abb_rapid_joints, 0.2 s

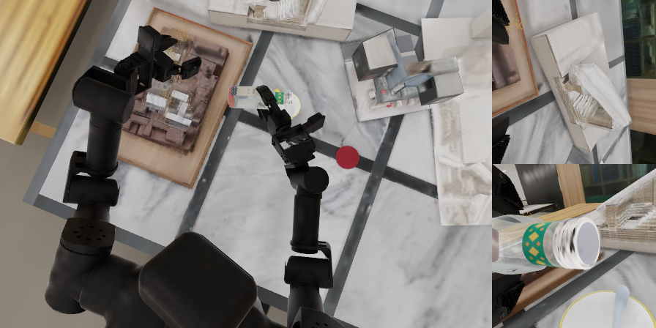R joints -20 -3 19 -83 -111 27 -35, 563 78 178, 59 70 -40, -38 -20 -90, 57. L joints -20 29 7 -113 20 70 -23, 596 320 263, 80 -26 -54, -29 -96 3, 82. Camera 239 -10 1115, 11 5 -99, 37 -93 0
T_ROB_R: MoveAbsJ [-20.3,-3.3,18.7,-82.9,-110.8,26.7,-34.6], vmax, fine, tool0;
T_ROB_R: g_MoveTo 57.0;
T_ROB_L: MoveAbsJ [-20.0,29.2,7.2,-112.9,20.1,70.1,-22.9], vmax, fine, tool0;
T_ROB_L: g_MoveTo 82.4;

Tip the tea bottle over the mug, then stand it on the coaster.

T_ROB_R: MoveAbsJ [-18.0,-8.9,21.7,-92.9,-109.6,22.2,-40.2], vmax, fine, tool0;
T_ROB_R: g_MoveTo 16.5;
